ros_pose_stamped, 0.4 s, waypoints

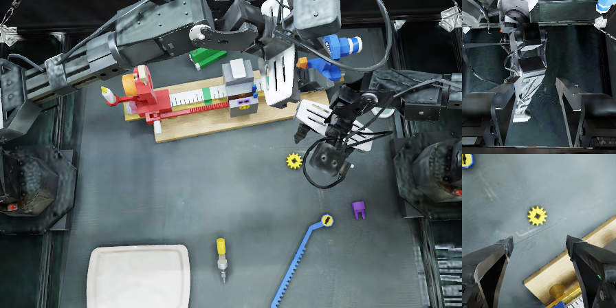R 51 -163 134, -15 25 -96, 43 89 17, 60. L 95 -134 385, 0 -82 -57, 100 -2 3, 39. Camera -171 13 885, 27 -1 -96, -3 -100 0
right_pose: {position: {x: 0.0513, y: -0.1629, z: 0.1336}, orientation: {x: -0.210, y: -0.966, z: -0.108, w: 0.101}}
right_gripper: {position: 0.0598}
left_pose: {position: {x: 0.0950, y: -0.1338, z: 0.3849}, orientation: {x: 0.636, y: 0.616, z: -0.323, w: 0.334}}
left_gripper: {position: 0.0392}

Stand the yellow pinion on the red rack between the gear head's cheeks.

right_pose: {position: {x: 0.0678, y: -0.1618, z: 0.0956}, orientation: {x: -0.339, y: -0.932, z: -0.054, w: 0.117}}
right_gripper: {position: 0.0604}
left_pose: {position: {x: 0.0961, y: -0.1333, z: 0.3838}, orientation: {x: 0.634, y: 0.619, z: -0.322, w: 0.334}}
left_gripper: {position: 0.0386}
